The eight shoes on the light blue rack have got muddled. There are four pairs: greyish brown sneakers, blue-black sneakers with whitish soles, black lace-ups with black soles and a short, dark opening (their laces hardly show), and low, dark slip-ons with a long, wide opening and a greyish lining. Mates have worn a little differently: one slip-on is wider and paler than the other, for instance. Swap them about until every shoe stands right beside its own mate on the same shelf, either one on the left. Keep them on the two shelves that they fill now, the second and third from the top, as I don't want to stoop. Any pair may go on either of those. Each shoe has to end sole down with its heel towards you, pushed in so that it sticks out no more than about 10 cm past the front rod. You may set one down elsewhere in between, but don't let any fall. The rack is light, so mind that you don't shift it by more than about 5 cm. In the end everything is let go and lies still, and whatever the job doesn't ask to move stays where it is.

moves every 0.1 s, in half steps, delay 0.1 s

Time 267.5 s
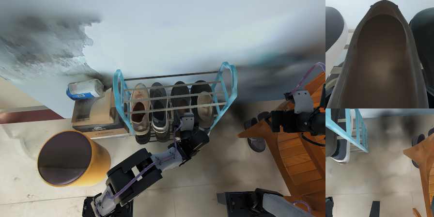C566 R596639302496590544600502505090 L519690326496534594600500504070

L498500499500500500460
L498500499500500500460
hold
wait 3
L497480495503496497490
L495462488504494493490
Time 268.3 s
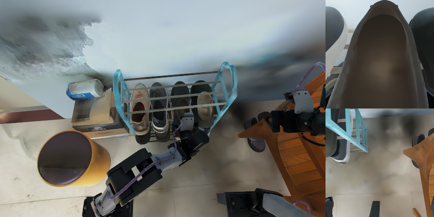C566 R596639302496590544600502505090 L519690326496534594600500504069

L495460456506490490490
L496462428507484485490
L504464406509484484490
L508464399509482484490
L503460408507484485490
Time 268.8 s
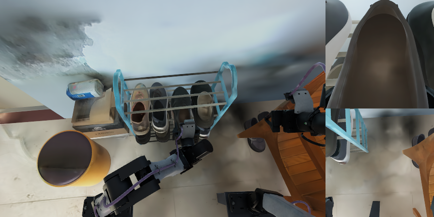C566 R596639302496590544600502505090 L520689315496536593600498505069

L494456418505484488490
L487444426501488490490
L487436426498492493490
L485424419495498493490
L489416414492502493490
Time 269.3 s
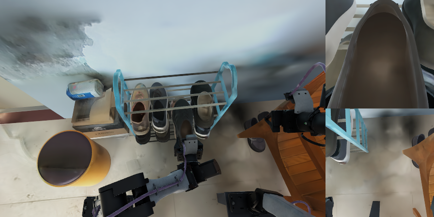C566 R596639302496590544600502505090 L520687297496542591600496506069

L486406409490504494490
L486404406488506495490
R482522487504508498500 L474408396483510498490
R463544476507516498500 L462414388480514502490
R436568467517518496500 L448416379473516503490
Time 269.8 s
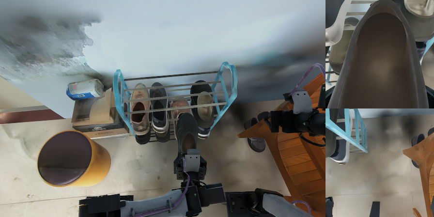C566 R595642301497590543600502504090 L520675276507555583600493497069

R426566473530522496500 L439416374471516506490
R417568487542524497500 L402420403466508513490
R415566501551526499500 L363426432463500518490
R406564511557524501500 L323436485462496526490
R401560518559524505500 L303444521464498530490
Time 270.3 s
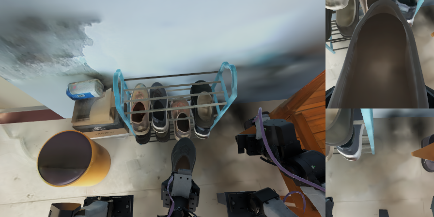C566 R574662291499584554600497506090 L507662254515575564599491487069

R395556521559522508500 L300458542464502530490
R390554521561520512500 L302470543462510528490
R384556522559518514500 L326480537464514524490
R377556521558514515500 L346484532466518518490
R371554521557512517500 L373490528470522514490
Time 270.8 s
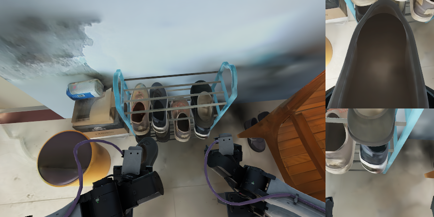C566 R550683288500568573599490510090 L469653264506590544600494498069

R367548520557510523500 L392492528472522511490
R361548521556508524500 L403490530474522506490
R357548519554506526500 L408482534477522502490
R347540522553504527500 L404478541480518499490
R348538520550502527500 L398480545481514497490
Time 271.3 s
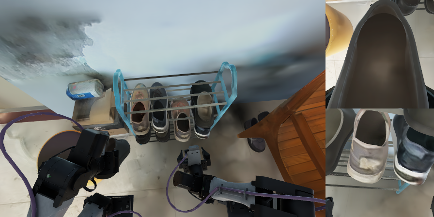C566 R524704288498549587598485511090 L442653272499597525600499506069

R364534517544502525500 L409484538481506497490
R385532514540502518500 L421486530484500497490
R406522511533502520500 L462486517490504497490
R420518510527504521500 L491486508498508496490
R452504506518504516500 L507484501501508496490
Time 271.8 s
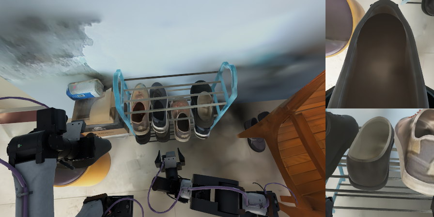C566 R499717290490529595599495511090 L423653278498599512599501513069

R476492503513504509500 L510484501501506496490
R497486500510504503500 L509484502
R503490500508504499500 L507484504
R505496497505504497500 L506488505
R505500497504504495500 L504496501
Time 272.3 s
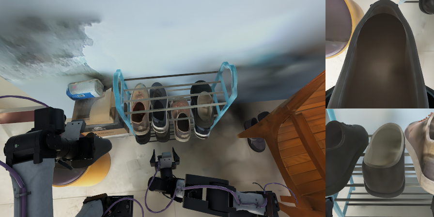C566 R494717291489523597599502511090 L423651278499599513599500510069

R505502497504504495500
R504504498
R504504501
R503504500
hold
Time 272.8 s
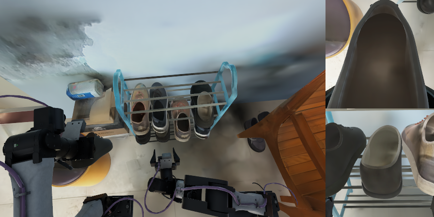C566 R494716291491521597600500509090 L424651278500599513599499510069

hold
hold
R495506527502494489500
R489510556507490477500
R482508585509490487500
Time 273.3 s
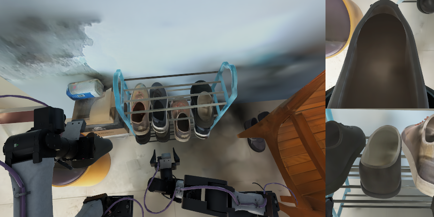C566 R494717292491521597599495510090 L424651278500599512600499510069

R477496604509492502500
R471484602510492516500
R465480593510490522500
R469492576508490518500
R475506563505492515500
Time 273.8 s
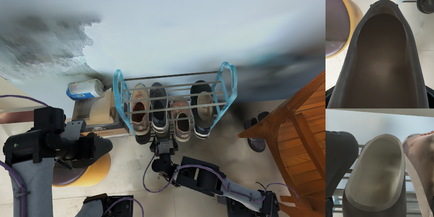C566 R493720311493517598599493508090 L424651278500599512600499510069

R483518544504492511500
R487526528504494511500
R490526515502494510500
R489520509502494510500
R491504508502494510500
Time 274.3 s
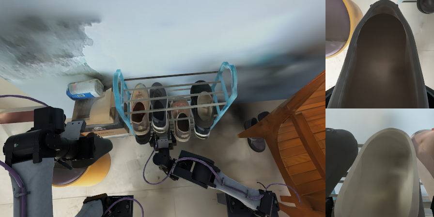C566 R492727317493516599600494508090 L424651278500599512600499510069

R491494508504494511500
R491488508502494510500
R491490508502494510500
R491490508502494510500
R493490508502496510500
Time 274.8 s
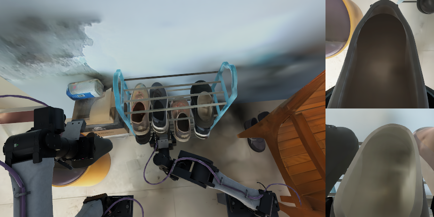C566 R492728318492515599600496509090 L424651278500599513600499510069

R495492506502496507500
R496496505
R496498502
hold
hold
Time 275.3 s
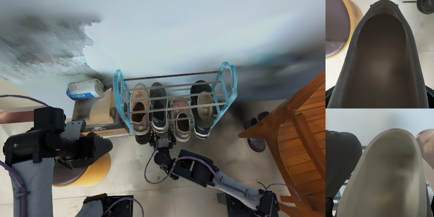C566 R491727319490514599599499510090 L424651279500599513600499510069

hold
R500502500500500500460
R500502500500500500460
R498500499500500500460
R498500499498500499460
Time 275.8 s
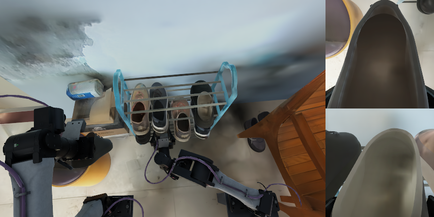C566 R491727319490514599599499510081 L424651279500599513600499510069

R498500499498500499460
hold
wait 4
R501478498
R503456497500502500490
R507442485
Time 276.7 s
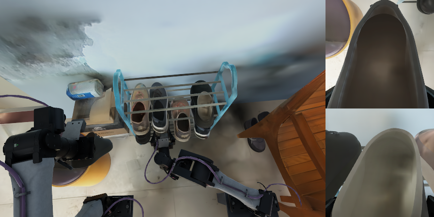C566 R491726319490514598599499510080 L424651279500599513600499510069

R514432475503506503490
R517438446506510508490
R518442421508512515490
R520438406510510519490
R522432403510510522490
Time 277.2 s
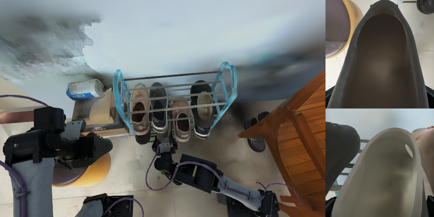C566 R494725309489519598599492513080 L424651279500599513600499510069

R525422406512510526490
R528418408512510529490
R532414404511508533490
R533414400510508535490
R532418411508506533490
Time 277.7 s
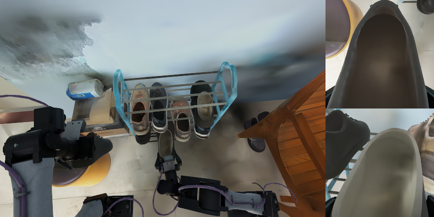C566 R497720287481519596598494520079 L424651279500599513600499510069

R527426426505506531490
R527436450502510525490
R529442467500512518490
R528444477500512513490
R531446479498512509490
